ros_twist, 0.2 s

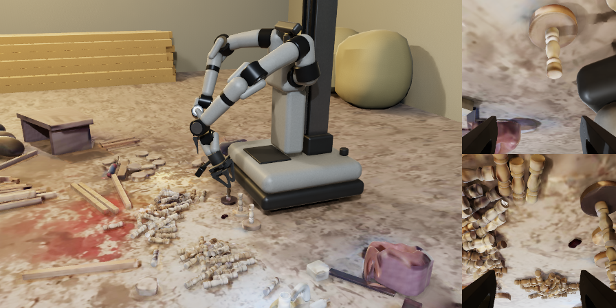R 334 -139 201, 14 44 -89, -96 29 0, 54. L 328 220 197, -42 28 -86, -56 -83 0, 55. Camera 833 1718 890, -30 -89 -34, -95 32 0

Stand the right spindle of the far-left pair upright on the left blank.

right_twist: {linear: {x: 0.000, y: 0.000, z: 0.000}, angular: {x: 0.00, y: 0.00, z: 0.00}}
right_gripper: {position: 0.055}
left_twist: {linear: {x: -0.005, y: -0.003, z: -0.004}, angular: {x: 0.00, y: 0.00, z: 0.00}}
left_gripper: {position: 0.055}
